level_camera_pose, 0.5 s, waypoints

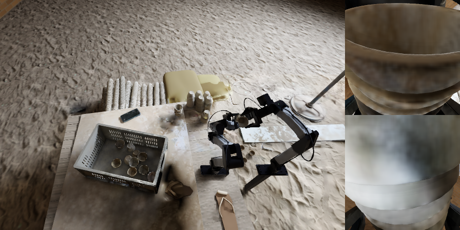R 467 899 623, -91 21 -36, 41 63 -66, 83. L 455 952 674, 95 -11 28, 28 69 -67, 68. Camera 1255, 2 81 59, 100 -2 0
R617725406409521464541563434083 L614738418595489528528569433068

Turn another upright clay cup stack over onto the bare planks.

R616725404410520462542563435070 L614738418595489528527569433065
